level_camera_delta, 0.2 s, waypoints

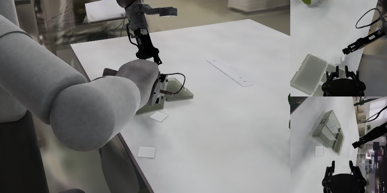R 53 477 855, 24 47 85, 26 -87 41, 48. L 26 444 929, 30 81 -51, -65 -21 -73, 20. Camera 613, 0 51 86, 100 0 0

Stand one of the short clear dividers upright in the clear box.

R500498502503500495499 L509492501499509501501
